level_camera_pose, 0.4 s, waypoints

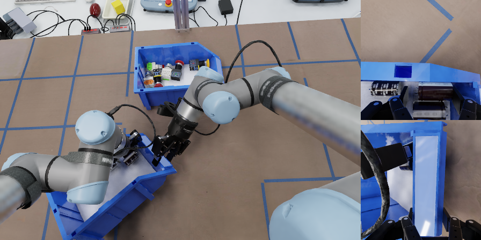R -105 719 183, -51 58 -63, 59 77 23, 52. L -228 748 223, -5 99 11, 75 -3 66, 70. Camera 814, -6 91 41, 100 6 0
R474680296449558437559577523052 L443687306495599511575497566070

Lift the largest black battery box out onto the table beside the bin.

R474680296449558437559577523011 L443687305495599511575497566022
